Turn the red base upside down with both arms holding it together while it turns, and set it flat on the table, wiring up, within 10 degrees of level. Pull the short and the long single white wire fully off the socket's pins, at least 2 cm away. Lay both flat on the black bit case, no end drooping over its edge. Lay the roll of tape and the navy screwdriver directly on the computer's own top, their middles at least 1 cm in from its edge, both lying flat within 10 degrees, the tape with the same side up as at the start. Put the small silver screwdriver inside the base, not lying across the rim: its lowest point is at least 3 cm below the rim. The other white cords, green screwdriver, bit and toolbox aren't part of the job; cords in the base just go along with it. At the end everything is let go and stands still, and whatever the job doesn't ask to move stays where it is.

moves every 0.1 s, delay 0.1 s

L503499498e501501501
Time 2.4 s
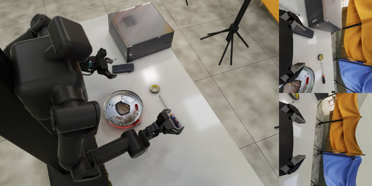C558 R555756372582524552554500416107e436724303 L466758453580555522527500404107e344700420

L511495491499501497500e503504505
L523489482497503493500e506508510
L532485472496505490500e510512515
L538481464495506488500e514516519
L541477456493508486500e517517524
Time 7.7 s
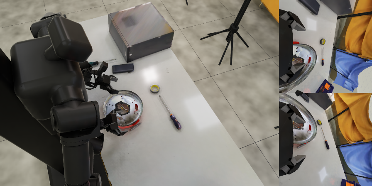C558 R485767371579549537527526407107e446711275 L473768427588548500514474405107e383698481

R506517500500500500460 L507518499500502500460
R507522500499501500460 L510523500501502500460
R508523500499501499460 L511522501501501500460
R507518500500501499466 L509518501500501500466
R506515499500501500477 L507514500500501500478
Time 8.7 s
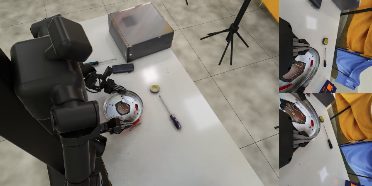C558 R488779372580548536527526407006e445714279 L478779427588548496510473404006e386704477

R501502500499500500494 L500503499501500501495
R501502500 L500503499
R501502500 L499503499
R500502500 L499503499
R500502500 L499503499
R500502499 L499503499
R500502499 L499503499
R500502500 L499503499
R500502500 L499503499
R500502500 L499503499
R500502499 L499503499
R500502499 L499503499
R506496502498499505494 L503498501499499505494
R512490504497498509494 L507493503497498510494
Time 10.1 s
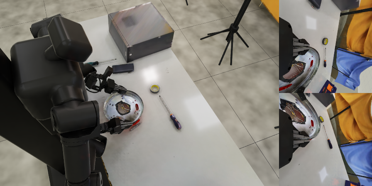C558 R489779372578551536526526407007e449713278 L479779427586550497512473404007e388702479

R523479509495496515494 L513483506495497516494
R531471512494495520494 L518476509494495521494
R536470514495495521493 L523474510494495521494
R538473515496495520493 L525476510494496520494
R539479515496495519493 L527478511495496520494
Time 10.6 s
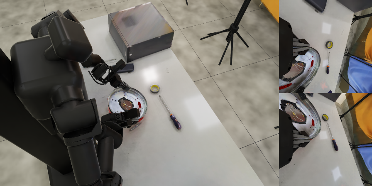C558 R498773376552579534524524406007e465708274 L483774430564577496529471409007e394695486

R539481515496495519494 L528479511496496519494
R538486514496496519494 L528482510496496520494
R537490513497497520494 L527484510496496520494
R535495513497497520494 L527486511497496520494
R533498513497497521494 L526489510497496521494
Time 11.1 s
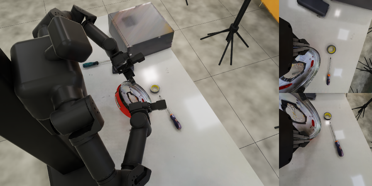C558 R512769382508596528521526406007e487704286 L493768435523597491549480415006e414693486

R530503512496498521494 L526494510496497522494
R528507511496499522494 L526499509496498522494
R524509509495500520494 L524504508495499520494
R521509507493500518494 L523506507494499518494
R514507506495500513494e524485539 L516506507496499514494e543487479
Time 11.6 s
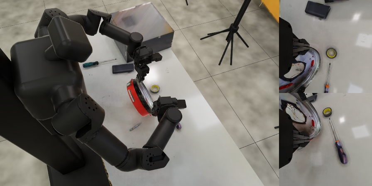C558 R523773386469593519514524404007e501702305 L503769439484597481556493418006e437692479

R511505504496500509494e519484529 L512504505498500509494e534487483
R506502502498500504524 L507502503499500504495
R503500502499500501524 L503501502
R501499501500500500519 L500502501
R501500501500500500505 L499502502
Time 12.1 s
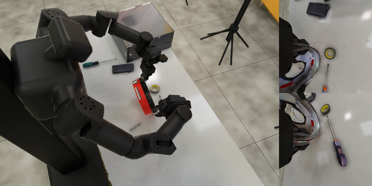C558 R526774388462591516511522403029e506698315 L506769439477595478557495418005e447689473

L499502502
L499502502
L499502502
L499502502
L499502502
L499502501
L499502501
L499501501
L499501501
L499501501
L499501501
R511493501500500497500 L499501501
R523487503500500495500
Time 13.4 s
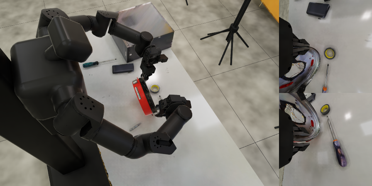C558 R527774388463592516512522403029e506698311 L506769439477595478557495418005e447689473

R515491489501502484500
R501500473502504475500
R480508462502503472500e469501417
R469511465502503472500e464498428
R462512474502502472500
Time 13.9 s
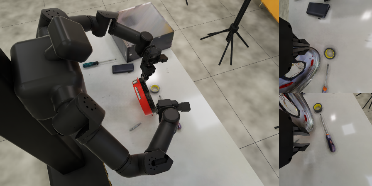C558 R530774377507598520514518403029e498698291 L506769439477595478557495418005e447689473

R458512480502502473500
R455511488502502474500
R454511491502503475500
R453512493502503475506
R453513493502504475506
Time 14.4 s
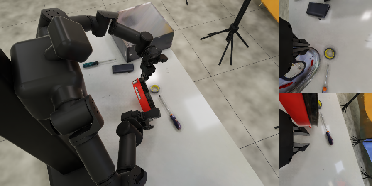C558 R515776370559578522517514403031e478705279 L506770440477595478557495418005e447689473

R455515493501504475506
R457515493501504475500
R463512501501504474500
R467510507500504473500e445529538
R476504520501505474500e447527551
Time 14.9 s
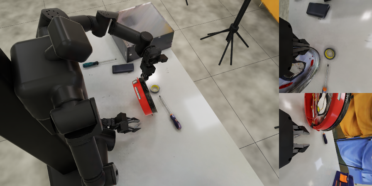C558 R498778372591535520518510402036e457719291 L506770440477595478557495418006e447689473

R483502525500506475500
R490498529501505477500
R495498527500504481500e484509567
R501499514499503490500e490503539
R502503501499503498500
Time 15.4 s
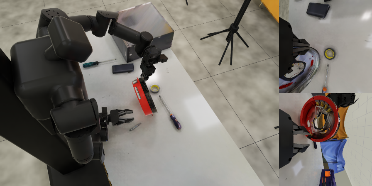C558 R491776384599501515515507401036e442727316 L506770440477595478557495418006e447689473

R501502496
hold
hold
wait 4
R515495500499496502500
R530490502497493505500
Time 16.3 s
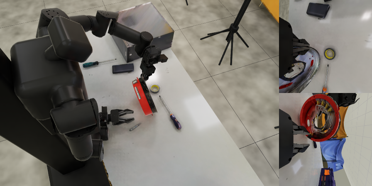C558 R494776385599501516516505401036e443726315 L506770440477595478557495418006e447689473

R537487499497493505500
R536484501498492505500e513493464
R531486501498494504500e511494473
R523490498498496503500
R512494501499497502463
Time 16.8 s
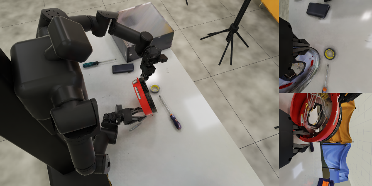C558 R510771385596511527527502404036e449724301 L506770440477595478557495418006e447689473

R508496500500499500463
R504498501500499500475
R504498501499498500484
R504498500499499500484
R502499500500500500484
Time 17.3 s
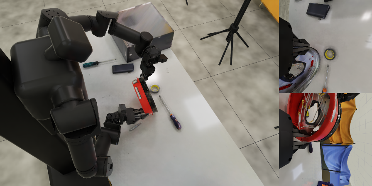C558 R513770385595512529529501404016e451723298 L506770440477595479557496418006e447689473

hold
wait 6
L501499500500500500524
L502499500500500500524
L503499500500500500520
L503499500500500500505
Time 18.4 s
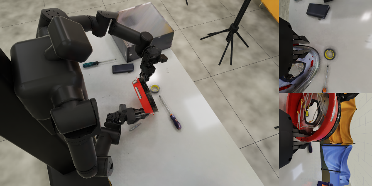C558 R513770385595512528528501404016e451723298 L506770440476595479557496418028e448688473

L514494504501500498500
L525489508502500495500e515485495
L518493520506500485500e488485521
L503500532511501476500
L484506528512501473500
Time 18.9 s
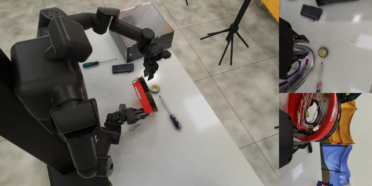C558 R513770385595512528528501404016e451723298 L513768450496599490556494417029e442685478

L476508515511502473500
L467510501511502473500
L463510493511502473500
L457512482510502475505
L456513481511502475505
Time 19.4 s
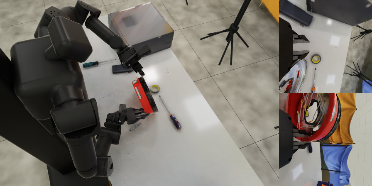C558 R513770385595512528528501404016e451723298 L502771454547587515549489413031e412689489

L454515479511502475506
L454517480511501475500
L459516477511501476500
L466516474511501476500
L483510468511501476500
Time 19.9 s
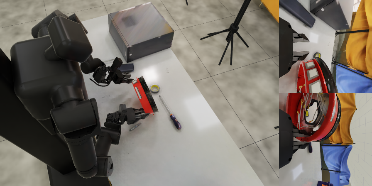C558 R513770385595512528528501404016e451723298 L487773446581551529541487410036e398701482

L495508462512501477500
L505503464510501480500
L507503470508500483500
L505502485504499491500
L501503496e496506490
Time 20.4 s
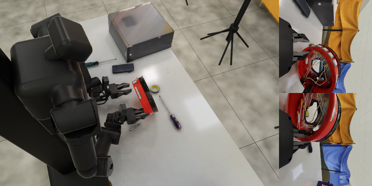C558 R513770385595512528528501404016e451723298 L486774428594512533534490407036e400719461

L500501503e494501498
L499501502
hold
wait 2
L506499503500499500500
L513498505500498499500
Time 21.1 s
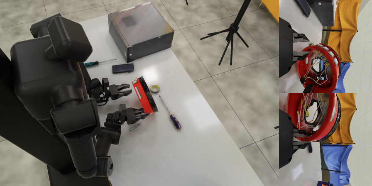C558 R513770385595512528528501404016e451723298 L487774429593512534536490407036e400720458

L518495506500498498500
L519495506500497498500
L516496505e502503494
L513497504e499503494
L506499504500498499464
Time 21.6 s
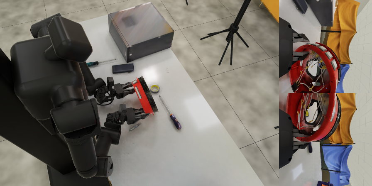C558 R513770385595512528528501404016e451723298 L495772432592510537538490408036e402721457

L503499501500499499464
L502500500500499500476
L502500501500500500486
L501500501500500500486
L501500501500500500486
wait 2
R503497501498498504490 L503498501499501504490
R506494502496497508490 L505495502497502508490
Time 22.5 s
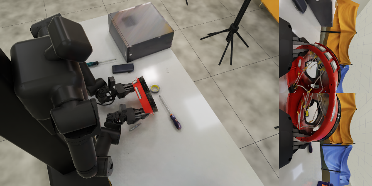C558 R513770386595515529529501404016e453722296 L496772432592512538539489409014e402719460

R509484502494494514490 L507485501495504514490
R512475503493493519490 L508476501493506519490
R512475502493492520490 L506477498492507520490
R512477501493492519490 L505479497491507518490
R510480499494492518490 L502483495490506517490
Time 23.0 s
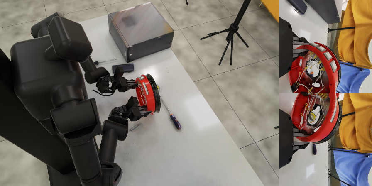C558 R515765386578552535541500409019e463715284 L498767432584548526535490407016e401708475

R508482498495493518490 L501484494490506517490
R504486496494496518490 L496487492490504518490
R502487495493498518490 L494489491491501518490
R498491494492499518490 L490492490491499518490
R496494493493499518490 L488494489491499518490
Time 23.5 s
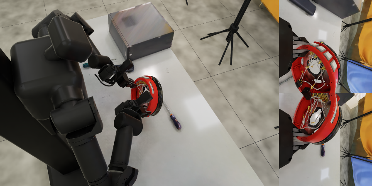C558 R512763383549582531548504412020e474710282 L492765428561579511536485408017e405699484

R493498492493500518490 L485497489491499518490
R491501491492500518490 L485500488491499518490
R496505493491500519490 L489503490491499519490
R501508495491500519490 L495505492491499519490
R506510497491500518490e532491519 L500507495491499518490
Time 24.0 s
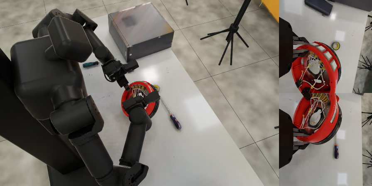C558 R505766378514598516547508412020e484709288 L483768422527596497543485411017e411697485

R507513498491500519490e535487521 L502510496491499518490
R509514498490499519490 L504512496491499519490
R509516499490499519490 L504513497491499519490
R509517501491500517490 L505514499491499518490
R509517502491500516490e529485535 L505515500492499517490
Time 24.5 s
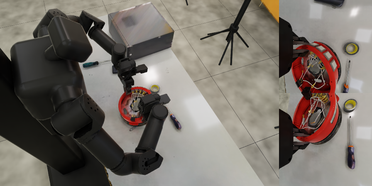C558 R505774377478598499546509412020e496705301 L482776420492597479550486415017e422697482

R508513502493500512490e527482529 L505512501494499512490
R510508501495499507490 L506508500496499508490e520495494
R506506501498500503490 L504506500498500504490e514494498
R504505501 L503505501
R503504500e511488502 L501504499
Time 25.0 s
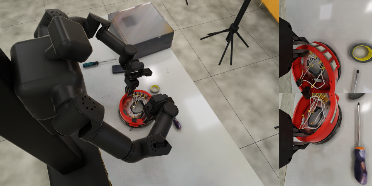C558 R507780378465593492545509411019e503701311 L483781421479594473553488416017e431697478

R502504500e513485502 L501504499
R503502498 L501501497499500499521
R503501498 L500500497499500499521
R502501499 L500499498500500500518
R502501499e508490501 L500499501501500501505e504494502
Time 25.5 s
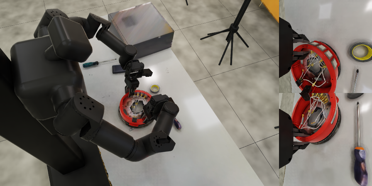C558 R507781378465593493545510411019e506698312 L483781421479594473553487416037e431697479

Re509488502 L501486497502496500500e500492507
R502500498 L503474493503492499500
R502500498 L505475482505483499500
R502500498 L509483474508475499500
R502500498 L506493467508473499500
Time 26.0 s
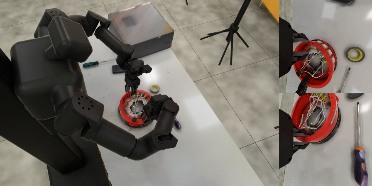C558 R507781378465593493545510411019e509695312 L486773416486596477572494431037e431697478

R502500498e506491501 L506498464507472499500e512515480
R502500499e507490502 L505500465507472499500e520514474
R502500499 L507500467509473499500
L507501466508474499500
L505502464508474500500
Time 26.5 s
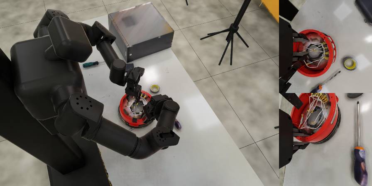C558 R507781378465593492545509411019e510693312 L491772402498599487596498472037e437704467

L503503472506480500495e531502461
L503502477504487500495e528494472
Re504495501 L505500493503494499500
Re504495501 L502499497
hold
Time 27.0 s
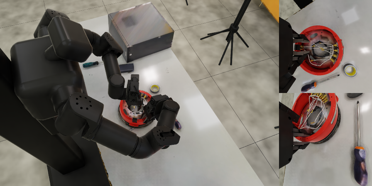C558 R507781378466594492545509411019e511692313 L494772392501600495600499498033e448706452

hold
hold
R500497500498500500490
R500495501497500499490 L500498500
R498494504497500498490 L500497501
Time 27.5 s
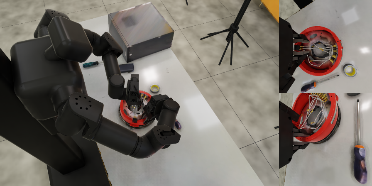C558 R508781377467594489545505411018e511691313 L493772392501600495600499498033e448705453

R496492507497500499490 L499497502e509490504
R494493511498499500490e505493509 L496498506e507489508
R492494514e506492511 L497497510
R490495518 L492499514
R487497521 L489500517
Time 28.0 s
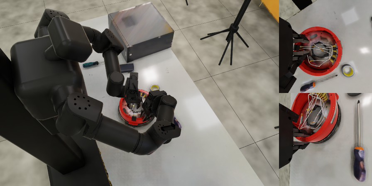C558 R506779380468594485545501410018e512690317 L491771395501600495600499498033e449703457

R485497524 L488500519
R484497524 L488500519e492493519
R485499521 L488501517e493492517
R486500519e501498513 L491500517
R490503513503500502490e502497509 L493501512
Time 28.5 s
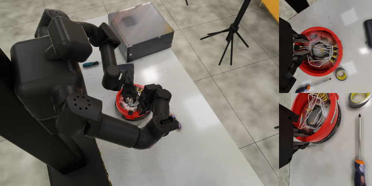C558 R499779390468594485545501410018e512691323 L485771405501600495600499498033e444701465

R494505510505499502490 L495502507
R498506505504500501490 L496503503
R496504505504500502490 L497503502
R495502504503500502490 L498502501
R497501503503500502490
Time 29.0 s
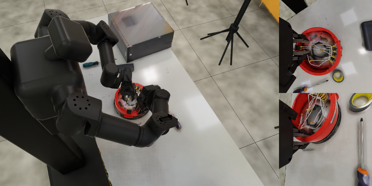C558 R498782392467594490545507411018e512691324 L484772407501600495600499498033e442700468

R497501503
R497501502
R497501502
R497501502
R497501502
R497501502
R497501502
R497501502
R497501502
R497501502
R497501502
R497501502
R497501502
R497501502 L500507499500500500480
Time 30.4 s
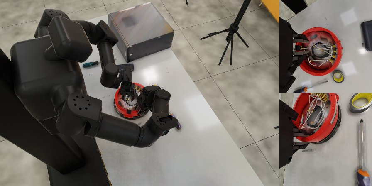C558 R498782392466594492545509411019e512691324 L484772407501600495600499498033e441701468

R497501502 L500514499500500500480
R497501502 L500517499500500501486
R497501502 L500517499
R497501502 L500513499
R497501502 L499509499
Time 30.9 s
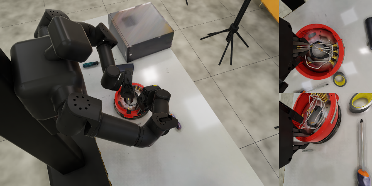C558 R498782392466594492545509411019e512691324 L484779407501600495600499498013e440703467

R497501502 L500504499500500500487
R497501502 L500502500501500500487
R497501502 L500502500501500500494
R498501502 L499502500
R498501502 L499502502
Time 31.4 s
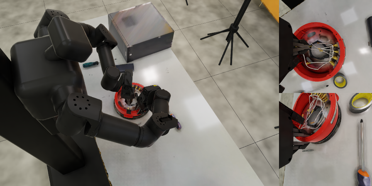C558 R498782392466594492545509411019e512691324 L484780407501600495600499498002e439704466

R497501502 L499502504
R497500502 L499502507
R498500502 L499502510
R498501501 L500502512
R498501501 L500501514
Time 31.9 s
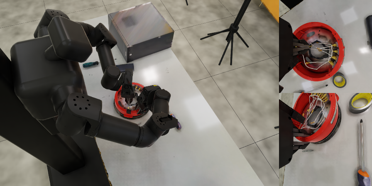C558 R498782392466594492545509411019e512691324 L484781409501600495600499497002e438702469

R498500501 L502488510500502500498
R498500501 L502476507500505500498
R498501501 L500472521500514500498
R498501501 L498475538501522500498
R498500501 L496484554502525501498
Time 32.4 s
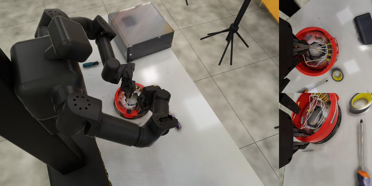C558 R498782392466594492545509411019e512691324 L483772418499600495598500478002e434693478

R498500501 L496492558502528501498
R498501501 L496497562502528500498
R498501501 L496497563502527500498
R498500501 L495502563502527501498
R498500501 L494507563502528501498
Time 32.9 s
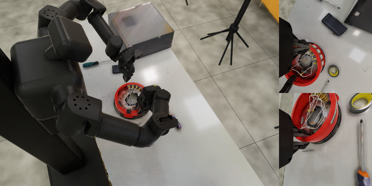C558 R498782392466594492545509411019e512691324 L480770446496600497572501431002e423677493

R498501501 L492517562503527501498
R498501501 L491524561503527501498
R498500501 L489530558502527501498
R498500501 L490531557502527501498
R498501501 L492528542502519502498
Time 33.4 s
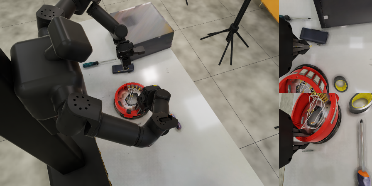C558 R498782392466594492545509411019e512691324 L475783474495600502527503404002e422672495

R498501501 L495524527502511501498
R498500501 L498520511501505501498
R498500501 L497517504
R498501501 L499509500
R498501501 L499504501
